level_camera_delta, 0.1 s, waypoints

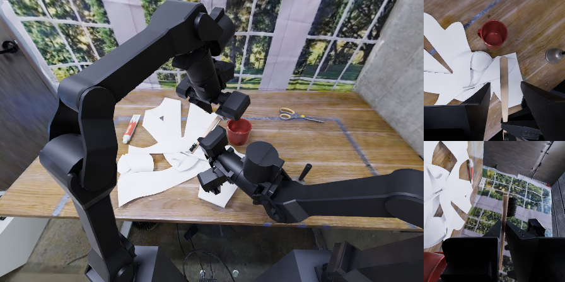R -30 346 328, -68 1 73, -21 -96 -18, 4. L 11 302 391, 24 94 26, 79 -3 -61, 44. Camera 541, -1 72 69, 100 1 0

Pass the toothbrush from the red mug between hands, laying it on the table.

R501501500501500500496 L502509504500500500486
